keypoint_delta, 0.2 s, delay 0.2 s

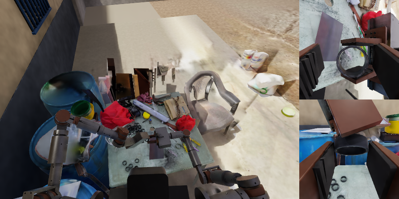R -22 1007 549, -98 -3 -20, -20 0 98, 32. L -46 990 545, 50 72 48, 75 -64 16, 50. Camera 1256, -1 73 68, 100 2 0

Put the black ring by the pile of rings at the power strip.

R500500500498500510502500490 L490482487498499503497499503
